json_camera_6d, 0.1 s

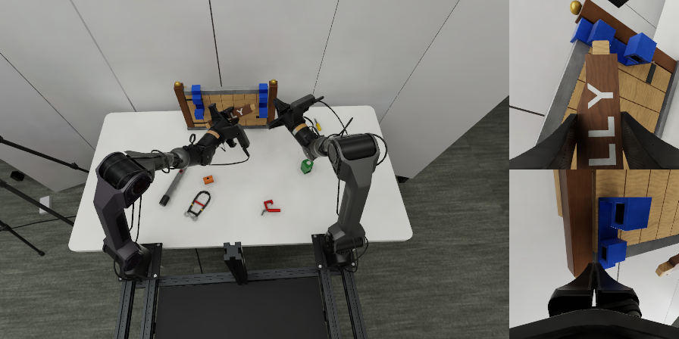R 78 -237 948, -51 -76 40, -86 45 -24, 0. L -75 -190 938, 40 -67 63, 37 74 56, 37. Camera 936, 0 -47 -88
{"right": {"position": [0.078, -0.237, 0.948], "rotation": [0.000, 0.463, 0.886, -0.860, 0.452, -0.236], "gripper": 0.000}, "left": {"position": [-0.075, -0.190, 0.938], "rotation": [0.838, -0.012, -0.546, 0.373, 0.743, 0.556], "gripper": 0.037}}

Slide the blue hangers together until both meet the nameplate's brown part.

{"right": {"position": [0.078, -0.236, 0.948], "rotation": [-0.001, 0.464, 0.886, -0.861, 0.451, -0.237], "gripper": 0.000}, "left": {"position": [-0.075, -0.216, 0.937], "rotation": [0.892, 0.276, -0.359, 0.144, 0.578, 0.803], "gripper": 0.000}}
